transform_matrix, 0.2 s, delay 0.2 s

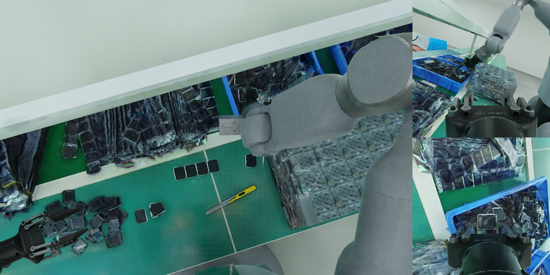R 507 -185 125, 59 -9 -80, 79 -12 60, 35. L 249 261 283, 23 -96 -16, -91 -27 32, 51. Camera 145 5 1157, 25 -5 -97, -21 -98 0
right matrix: 0.153 0.793 0.590 0.507 0.988 -0.120 -0.095 -0.185 -0.005 0.598 -0.802 0.125; gripper: 0.035
left matrix: 0.348 -0.909 0.230 0.249 -0.076 -0.272 -0.959 0.261 0.934 0.317 -0.164 0.283; gripper: 0.051

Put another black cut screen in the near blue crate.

right matrix: 0.159 0.780 0.606 0.516 0.987 -0.125 -0.098 -0.189 0.000 0.614 -0.790 0.121; gripper: 0.024
left matrix: 0.348 -0.909 0.231 0.250 -0.077 -0.273 -0.959 0.261 0.934 0.315 -0.165 0.283; gripper: 0.052
